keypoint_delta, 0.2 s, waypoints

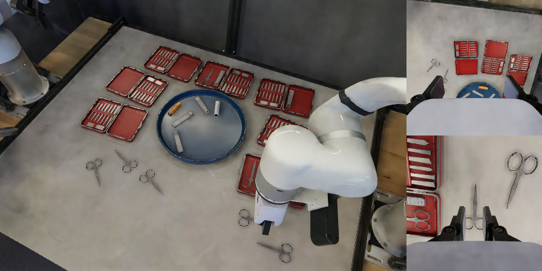R 126 656 223, 0 100 1, -15 1 -99, 22. L -294 366 541, -5 99 11, 34 -8 94, 89. Camera 703, -1 83 55, 100 1 0

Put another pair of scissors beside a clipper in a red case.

R499522500501501496502501505
